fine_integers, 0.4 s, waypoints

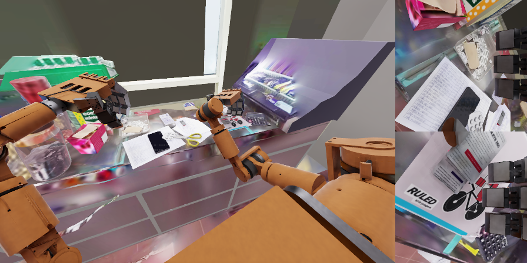R 629 -516 58, -10 3 -99, 44 90 -2, 48, tips -130 -49 135, -152 -109 130, -125 -134 130, -102 -160 117. L 607 50 201, 0 0 -100, 100 8 0, 69, tips -133 53 134, -162 133 129, -138 161 128, -111 184 116. Base. Head -28 38. Camera 77 -25 472, 70 -38 -61, -48 -88 0
62920,-51584,5761,-6896,-29607,-59,4847,-13036,-4934,13510,-15214,-10936,12955,-12466,-13440,12981,-10214,-16012,11671,60705,5005,20063,21293,23070,-58,6938,-13339,5324,13374,-16203,13256,12856,-13804,16103,12766,-11080,18417,11644,0,0,0,-4895,6568

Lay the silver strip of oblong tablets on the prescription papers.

64859,-39193,5389,-3637,-30185,137,4736,-13007,-4902,13544,-15204,-10928,12956,-12428,-13410,12983,-10214,-16012,11671,60695,5010,20065,21287,23071,-59,6824,-13340,5286,13402,-16125,13189,12877,-13824,16121,12760,-11038,18375,11657,0,0,-8,-4869,6566
